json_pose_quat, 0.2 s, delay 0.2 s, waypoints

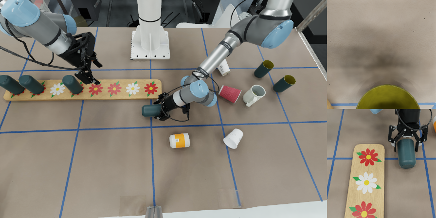R 435 -224 257, 0 38 -92, 100 -1 0, 88. L 513 12 28, 0 -66 -76, 100 -1 0, 84. Camera 856 3 810, -41 7 -91, 6 100 5
{"right": {"position": [0.435, -0.224, 0.257], "rotation": [0.138, -0.697, -0.690, -0.138], "gripper": 0.088}, "left": {"position": [0.513, 0.012, 0.028], "rotation": [0.247, 0.665, 0.660, -0.248], "gripper": 0.084}}

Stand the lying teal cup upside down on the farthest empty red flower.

{"right": {"rotation": [0.137, -0.697, -0.690, -0.137], "gripper": 0.087}, "left": {"position": [0.513, 0.029, 0.047], "rotation": [0.247, 0.665, 0.659, -0.250], "gripper": 0.088}}
